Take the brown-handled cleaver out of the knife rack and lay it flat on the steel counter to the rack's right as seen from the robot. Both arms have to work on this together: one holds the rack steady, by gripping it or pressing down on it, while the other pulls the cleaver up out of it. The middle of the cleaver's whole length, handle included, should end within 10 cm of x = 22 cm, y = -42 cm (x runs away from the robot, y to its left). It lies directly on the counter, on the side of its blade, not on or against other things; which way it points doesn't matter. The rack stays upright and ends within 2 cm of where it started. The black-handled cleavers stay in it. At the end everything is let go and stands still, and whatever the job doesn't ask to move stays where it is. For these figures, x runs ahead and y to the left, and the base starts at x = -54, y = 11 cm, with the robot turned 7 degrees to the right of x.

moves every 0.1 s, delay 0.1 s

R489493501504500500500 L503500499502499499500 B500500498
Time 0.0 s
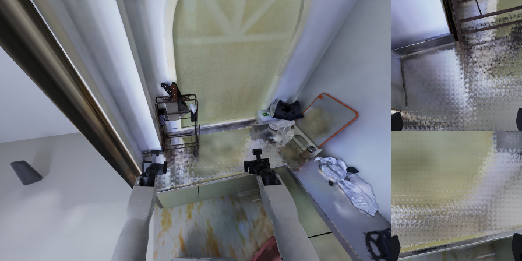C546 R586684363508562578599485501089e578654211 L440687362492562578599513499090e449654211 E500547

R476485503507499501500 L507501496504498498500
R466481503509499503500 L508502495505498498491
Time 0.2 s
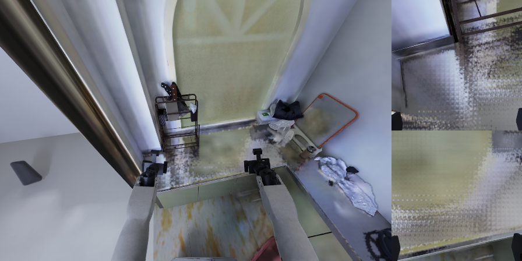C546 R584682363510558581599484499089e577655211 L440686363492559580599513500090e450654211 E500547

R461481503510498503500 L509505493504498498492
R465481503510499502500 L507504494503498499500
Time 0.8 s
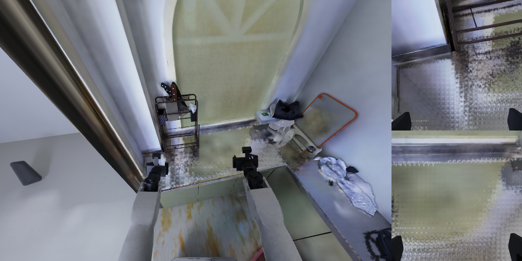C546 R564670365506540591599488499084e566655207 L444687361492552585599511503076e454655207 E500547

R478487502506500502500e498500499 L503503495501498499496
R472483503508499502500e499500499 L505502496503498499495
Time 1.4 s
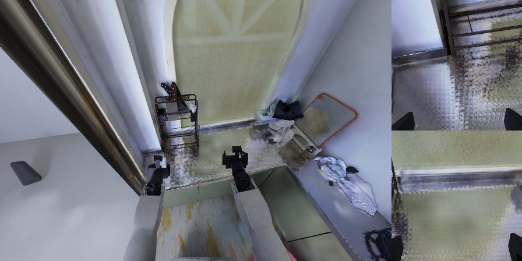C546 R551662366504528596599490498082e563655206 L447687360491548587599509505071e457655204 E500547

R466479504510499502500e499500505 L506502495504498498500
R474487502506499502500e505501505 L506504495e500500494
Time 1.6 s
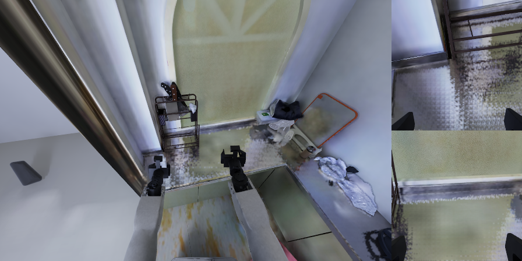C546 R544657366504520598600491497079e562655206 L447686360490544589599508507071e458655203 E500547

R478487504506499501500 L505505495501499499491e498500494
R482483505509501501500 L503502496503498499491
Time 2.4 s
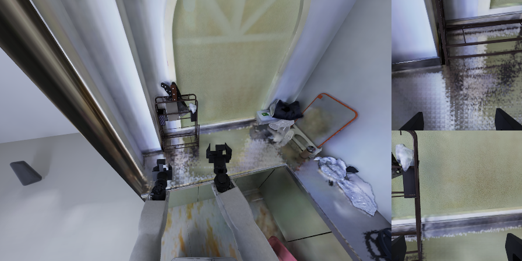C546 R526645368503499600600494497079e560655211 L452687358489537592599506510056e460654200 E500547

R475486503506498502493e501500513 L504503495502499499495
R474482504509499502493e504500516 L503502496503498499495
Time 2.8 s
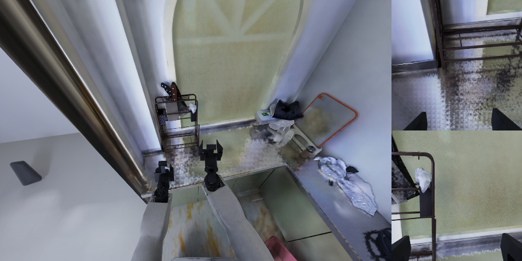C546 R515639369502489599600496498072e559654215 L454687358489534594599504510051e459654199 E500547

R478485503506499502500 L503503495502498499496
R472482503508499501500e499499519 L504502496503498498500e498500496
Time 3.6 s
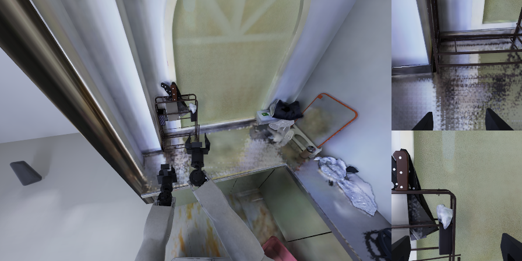C546 R499630369502473596600499498072e556653226 L457688356489528595599501512041e460654197 E500547

R488490504504498500500 L501503497501499499500e496500498
R498493505 L501501498e495500498
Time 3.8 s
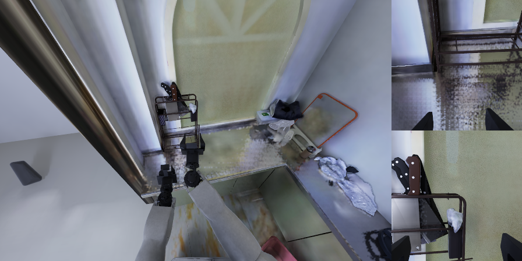C546 R496627370500470595600499499072e556653228 L457687356487527596599501513041e459654197 E500547

R494496502502500501500 L500503497
R493495501 L498502498500498500500
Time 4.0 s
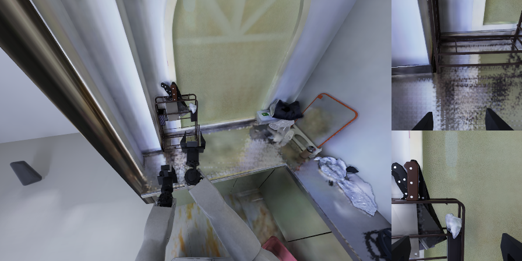C546 R496626370501468595600499499072e556653229 L458688356488526596599501512041e459654197 E500547

R491496501502499501500e502499509 L499501498
R491494501503499501500e503499510 L500501498501499499500
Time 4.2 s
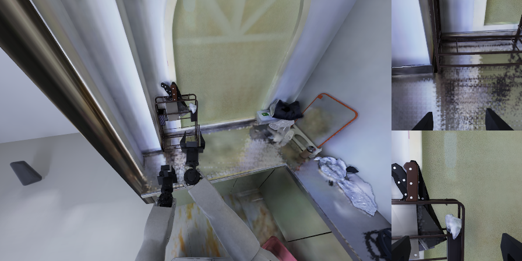C546 R494626370501468595600500499072e556653230 L457688356487526596599501513041e459654197 E500547

R494494502 L500501498
R501499503 L500502498
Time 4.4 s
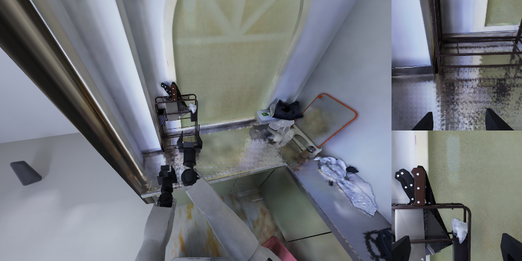C546 R492625370500466594600500500072e556652231 L457688356487525596599501513041e459654197 E500547

L500502498
hold
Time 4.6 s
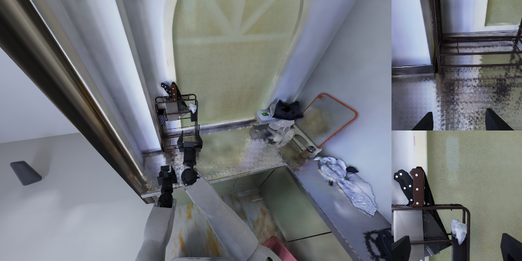C546 R492625370500466594600500500072e556652231 L458688355487526596599501513041e459654196 E500547

hold
hold
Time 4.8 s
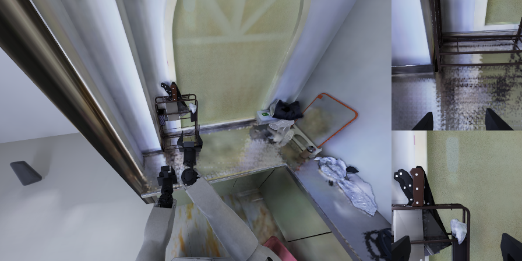C546 R493625371500466594600500500072e556652232 L458688355487526596599501513041e459654196 E500547

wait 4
B505499502
B510498505
B515497506
B518495507
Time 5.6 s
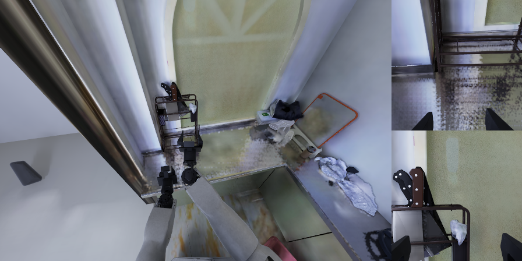C547 R491626371499466594600500501072e557653234 L456689355485526596599501515041e461655196 E500547

B519495507
B519495507
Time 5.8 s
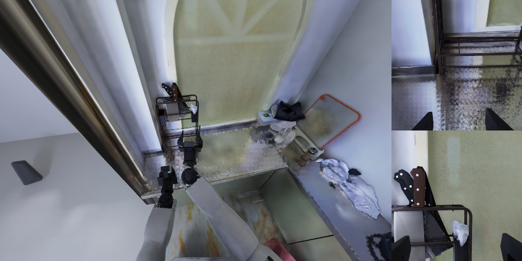C547 R491626372499466594600500502072e557653234 L457689355485526596599501515041e461655197 E500547

B520495508
B520495508
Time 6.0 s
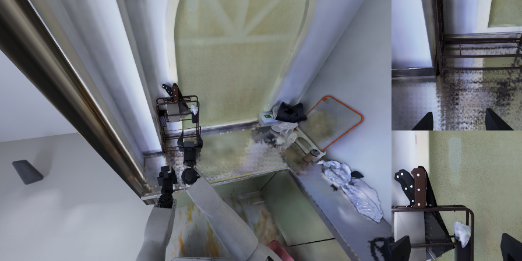C546 R492625372500466594600500500072e556653233 L457689356487526596599501514041e459654197 E500547

B520494508
B520494507
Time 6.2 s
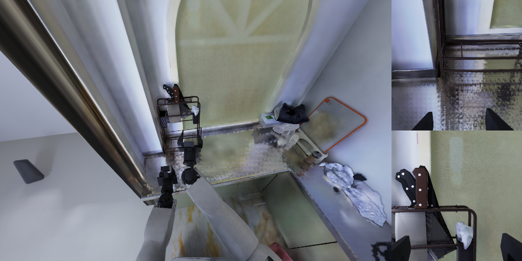C547 R495625369500466594600500500072e559652231 L460689353487526596599501513041e462654194 E500547

B519494507
B519495507
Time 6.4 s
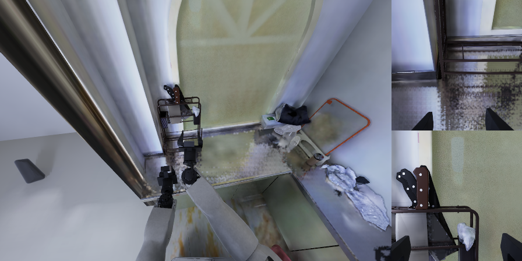C546 R496627372501466594600500499072e559655233 L461691356487526596599501513041e461656197 E500547

B519495507
B520495508
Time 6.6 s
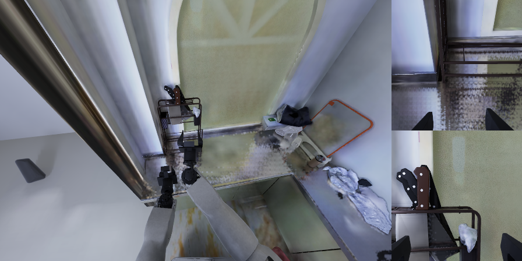C546 R493626371499466594600500502072e559653233 L458690355485526596599501515041e462655196 E500547

B520495508
B520494508
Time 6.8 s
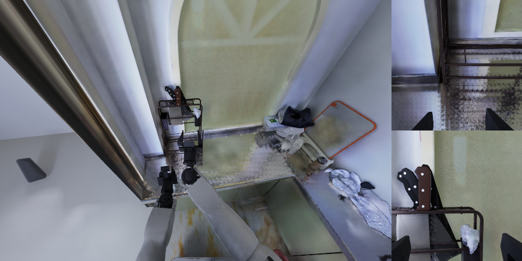C546 R494624369500466594600500500072e558652230 L459688353487526596599501514041e461653194 E500547

B520494507
B519494507
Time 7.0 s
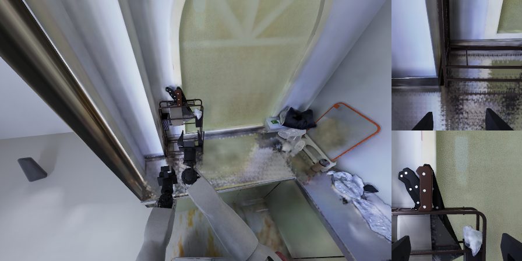C546 R494625366500466594600500500072e557653227 L459689350487526596599501513041e460654191 E500547

B519495507
B519495507
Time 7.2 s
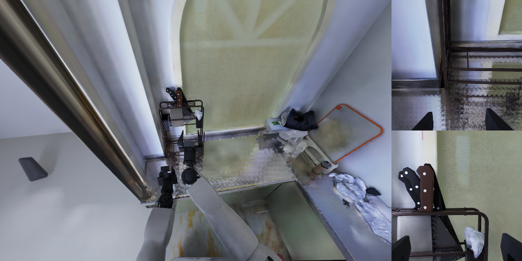C546 R493626371499466594600500501072e559653233 L458689355486526596599501514041e462655196 E500547

B519495507
B520495508
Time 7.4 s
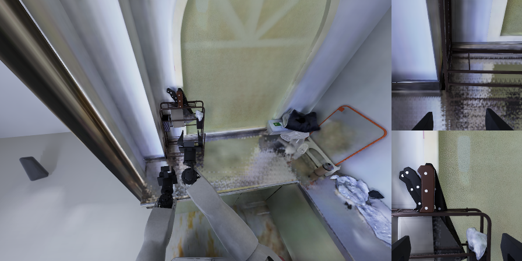C546 R491626372500466594600500500072e555653233 L456690357487526596599501513041e458655198 E500547

B520494508
B520494508
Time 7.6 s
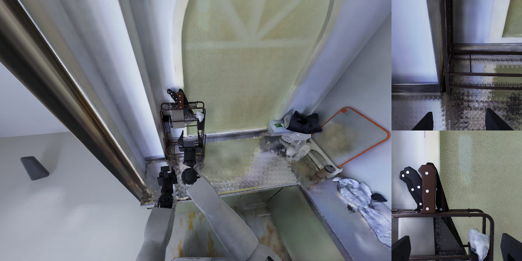C546 R491626372500466594600500500072e555653233 L456690357487526596599501513041e458655198 E500547

B520494507
B520495507
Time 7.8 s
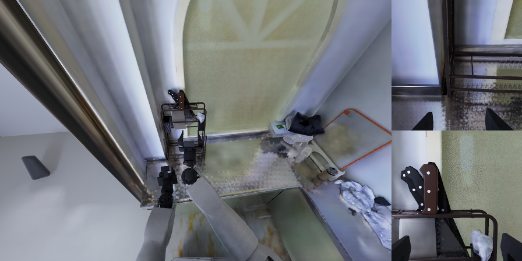C546 R493623373499466594600500501072e559650235 L459686357486526596599501515041e462652198 E500547

B519495507
B519495507
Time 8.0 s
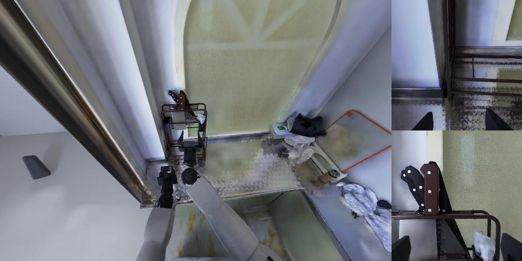C546 R491625368500466594600500501072e555653230 L456689353486526596599501514041e458654194 E500547

B519495508
B519494508
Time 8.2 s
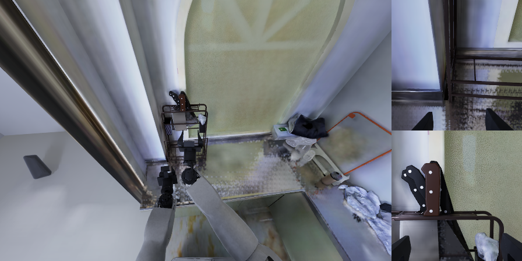C547 R494627370499466594600500501072e560655232 L459691353486526596599501515041e463656194 E500547

B520494508
B520494507
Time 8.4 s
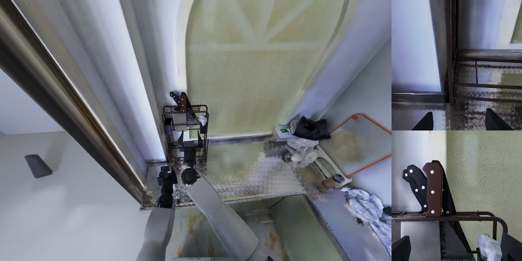C546 R496626369500466594600500500072e561653231 L461689353486526596599501514041e464655194 E500547

B520494507
B520495507
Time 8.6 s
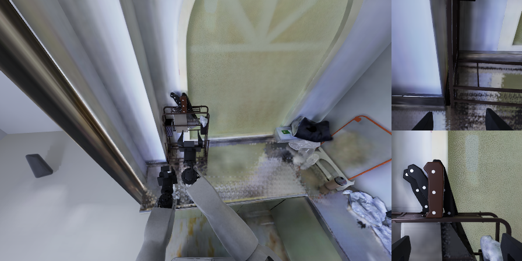C546 R492626372499466594600500501072e558653234 L458690356486526596599501514041e461655197 E500547

B519495508
B519495508
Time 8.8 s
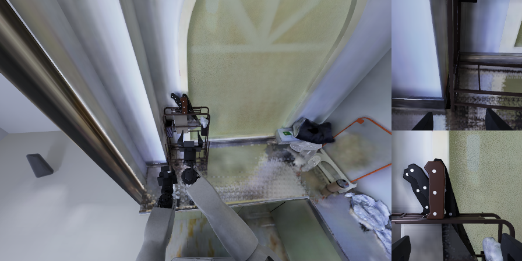C546 R493624370499466594600500501072e559651232 L458688354485526596599501515041e462653195 E500547

B519495508
B519494507
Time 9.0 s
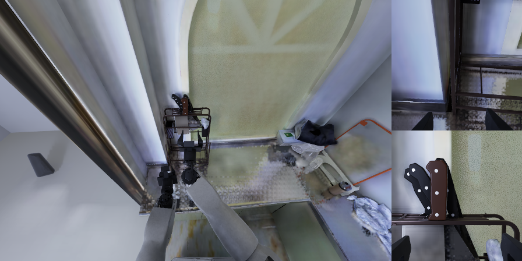C546 R493624371501466594600500499072e556651231 L458688355488526596599501512041e458653196 E500547

B520494507
B520494507
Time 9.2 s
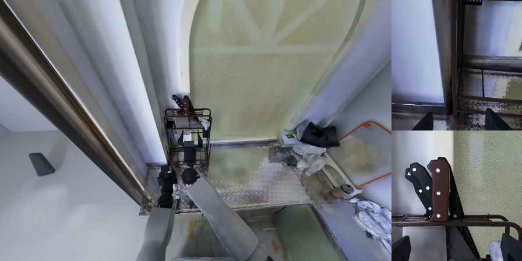C546 R493624370500466594600500500072e557652232 L459688355487526596599501513041e460653196 E500547

B520494507
B520495507
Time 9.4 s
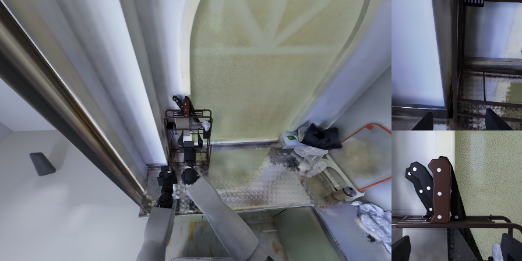C546 R491625374500466594600500500072e556652235 L457689358486526596599501514041e459654199 E500547

B519495508
B519495508
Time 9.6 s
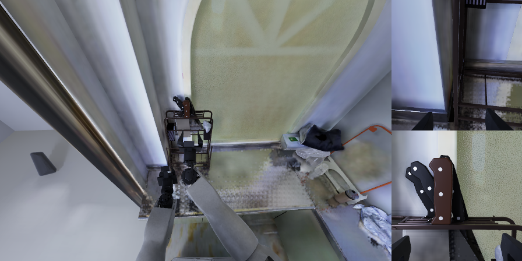C547 R495629372500466594600500500072e558656233 L460693356487526596599501513041e461658197 E500547

B519494508
B519494507
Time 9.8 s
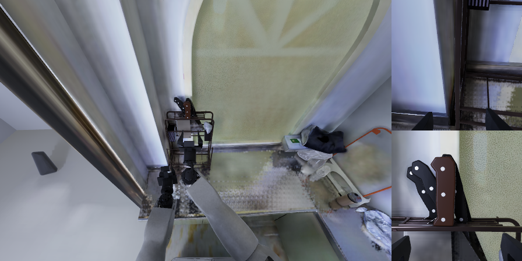C546 R491624373499466594600500501072e556652235 L457688357486526596599501514041e459653198 E500547

B520494507
B520494507
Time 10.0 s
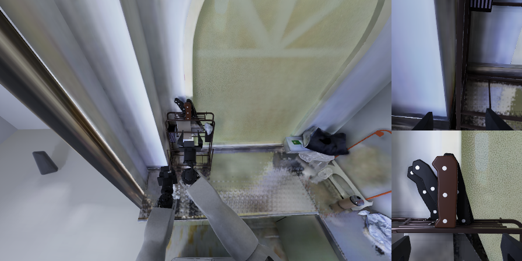C546 R492624373499466594600500501072e556652235 L457688357486526596599501514041e459653198 E500547

B515496505
B510497503
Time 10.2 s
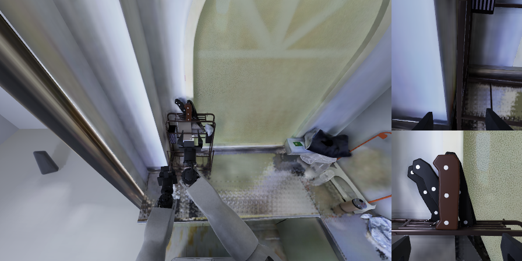C546 R493625371499466594600500501072e558652233 L459688355486526596599501514041e461654196 E500547

B505498501
hold
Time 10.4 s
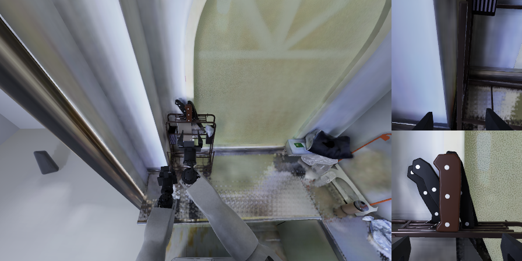C546 R496625371499466594600500501072e561653232 L461689355486526596599501514041e464654196 E500547

hold
hold
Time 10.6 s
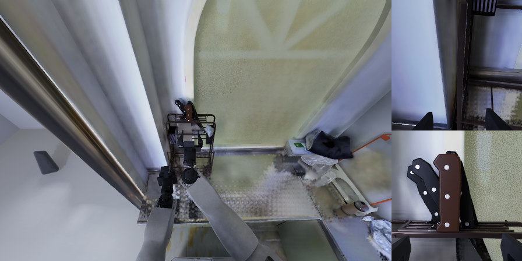C546 R496625370499466594600500501072e561653233 L461689354486526596599501514041e464654196 E500547

R498496514500501499489 L500499510500500500490
R496491528499502499489 L499498520500499500490
R496487528500502499495 L499498520500499500495
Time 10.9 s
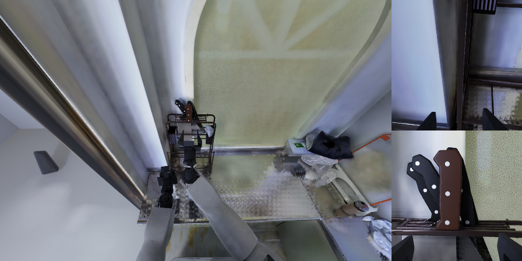C546 R496627375500467594600499500060e560652236 L461690356486526595599501514030e465655198 E500547

R495483529501501500495 L499495522500500500496
R495489529500500500495 L497498520
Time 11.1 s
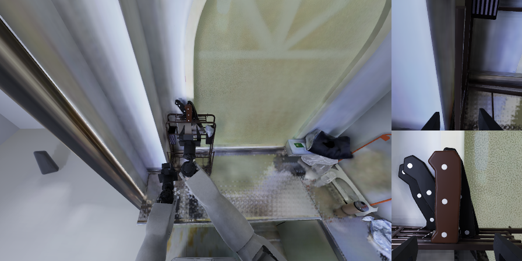C546 R495622380501465594600499499058e558650241 L461688361486525596599500515029e465655202 E500547

R495493528e497490529 L497500519
R498494516e503493521 L499498512
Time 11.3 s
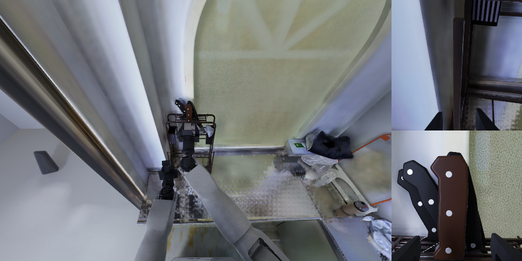C546 R495622386501467594600500499055e557648246 L461689364486526596599501515026e465655205 E500547

R499494514 L499499510
R501500514 L498501509e493500510
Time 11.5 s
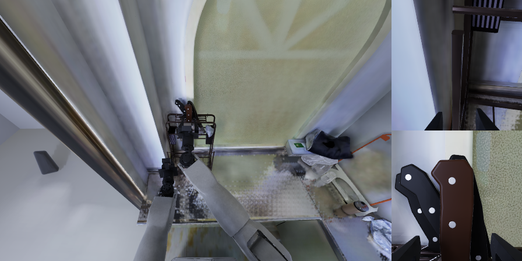C546 R494619388501466594600499499055e557647249 L461688366486525596599501515026e465655207 E500547

R500502514 L498502509e493500510
R499499512 L495499509
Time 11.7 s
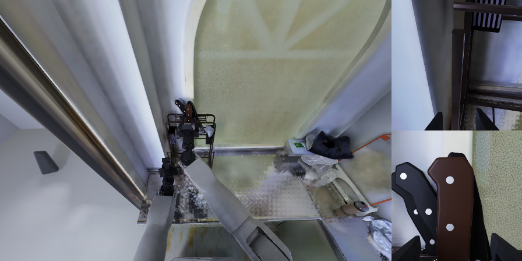C546 R495622391501467594600498498055e556647251 L460689368486526595599499515026e464655208 E500547

R498496510 L497499508
R498496509e503495513 L498500506
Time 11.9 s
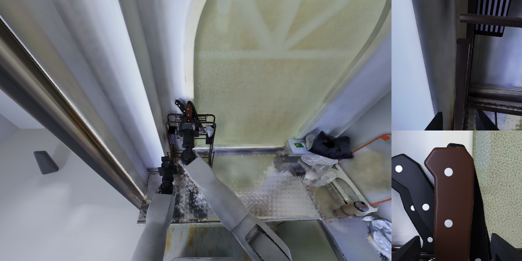C546 R494621393501467594600498498055e556646253 L460688369486526596599500515026e464655210 E500547

R498498508e505495513 L499500506
R499497508 L499500506
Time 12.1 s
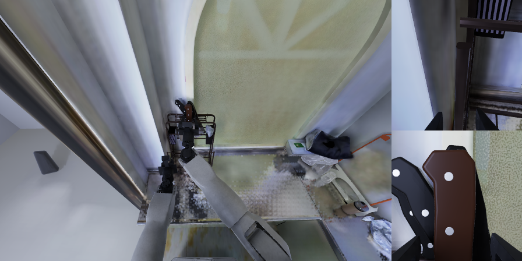C546 R493621394500467594600499500055e556645255 L460688370485526595599500515026e464655211 E500547

R502499508 L498500506
R502500505 L499500503500499500475
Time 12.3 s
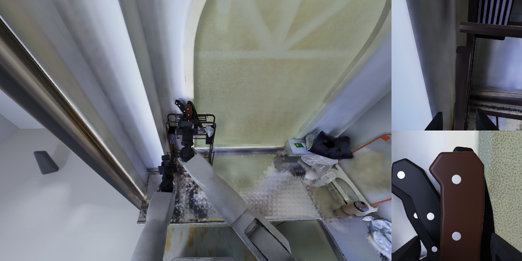C546 R493621395500466594600499499055e557644256 L460688371485526595599500515026e464655212 E500547

R501499502 L499500501500499500475
L499500500500500501489
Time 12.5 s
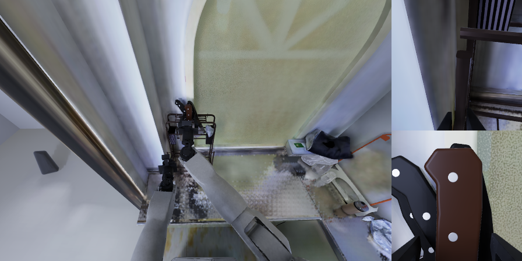C546 R493621396500467594600499499055e557644256 L460688371485526595599501515009e464655212 E500547

L499501500500500500493
L499501500500500500493
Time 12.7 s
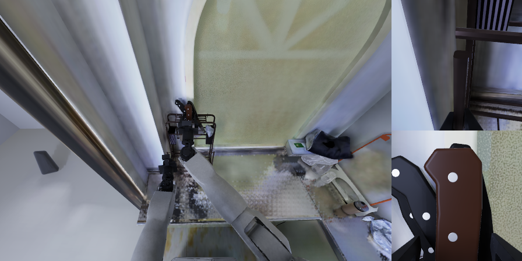C546 R494621396501466594600499499054e557644257 L460688371485526596599501515009e463655212 E500547

L500501500500500499493
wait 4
R499500501500501500494
R498499502500501500494
R498499502500500500460
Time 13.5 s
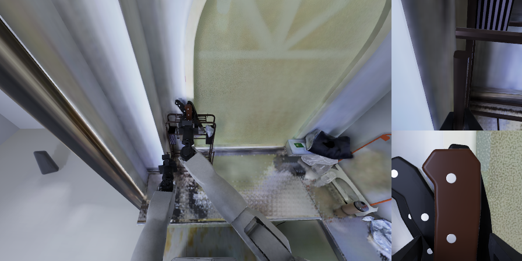C546 R494621396501467594600499498049e556644257 L460688371485526596599501515009e463655212 E500547

R499499501500500500460
R500500500500500500465
